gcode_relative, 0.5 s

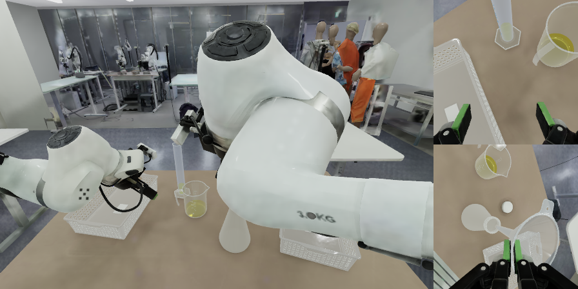R 351 -68 318, 59 -3 -81, 74 -38 56, 4. L 482 219 133, 50 -20 -84, -53 -84 -12, 84. Camera -74 -36 591, 90 1 -45, 1 -100 -1

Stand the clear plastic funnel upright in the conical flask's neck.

T1 G91 G1 X0.5 Y-0.8 Z-46.4 A0.0 B0.0 C0.0 S0.1
